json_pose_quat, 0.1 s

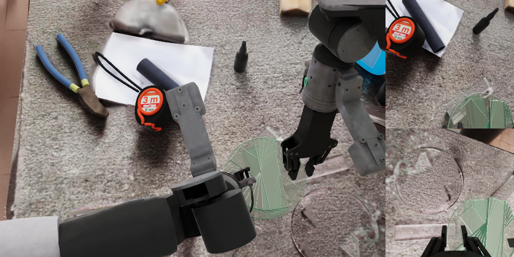R 307 -164 62, -40 21 -89, 5 98 21, 22. L 331 -42 62, 35 -26 -90, -5 -96 26, 18. Camera 123 86 816, 38 -13 -92, -31 -95 0
{"right": {"position": [0.307, -0.164, 0.062], "rotation": [0.204, -0.006, -0.973, -0.107], "gripper": 0.022}, "left": {"position": [0.331, -0.042, 0.062], "rotation": [0.133, 0.975, 0.000, 0.180], "gripper": 0.018}}

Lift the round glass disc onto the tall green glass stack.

{"right": {"position": [0.306, -0.159, 0.064], "rotation": [0.206, -0.008, -0.971, -0.120], "gripper": 0.019}, "left": {"position": [0.327, -0.046, 0.062], "rotation": [0.147, 0.973, -0.006, 0.177], "gripper": 0.015}}
